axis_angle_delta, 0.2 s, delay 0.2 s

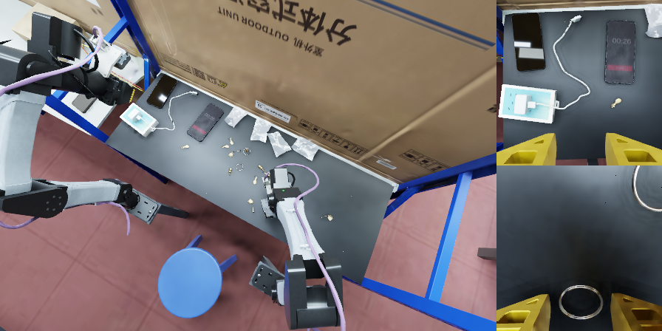R 227 -169 17, -1 0 -100, 66 -75 -1, 33. L 275 350 322, 49 -2 -87, -3 -100 0, 25. Camera 108 -114 847, 25 12 -96, 47 -88 1

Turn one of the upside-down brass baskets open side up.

right position: -0.1 0.1 0.8; rotation: -0.56 0.83 0.09 0.1; gripper: 4.3
left position: 0.0 0.0 0.0; gripper: 2.6
